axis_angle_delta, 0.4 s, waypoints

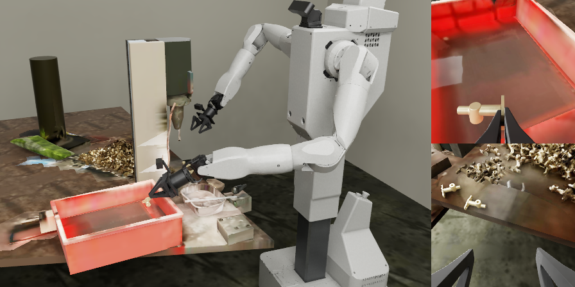R 452 -494 137, 73 38 -57, 45 -89 -2, 60. L 839 229 158, 85 -19 -50, -22 -97 0, 4. Base. Head -6 56. Camera 1104 1681 888, -31 -89 -34, -94 33 0

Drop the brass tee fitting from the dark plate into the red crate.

right position: 0.0 0.0 0.0; gripper: 6.2
left position: 2.0 -0.6 -1.0; rotation: 0.62 0.31 0.72 0.9; gripper: 0.0
base: 0.0 0.0 0.0
